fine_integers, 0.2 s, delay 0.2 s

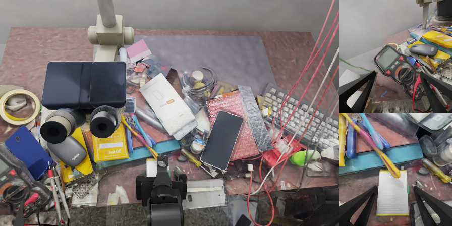R 422 -124 15, 61 -3 -79, -4 -100 1, 84. L 378 236 124, 94 1 -33, -11 -94 -33, 99. Camera 353 -79 634, 38 -13 -91, -9 -99 11
42194,-12444,1472,29502,-503,10092,8359,37800,23646,12386,-23669,4161,-16790,9933

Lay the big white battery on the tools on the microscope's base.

42193,-12101,1278,29635,-549,10044,8438,37800,23646,12386,-23669,4161,-16791,9933
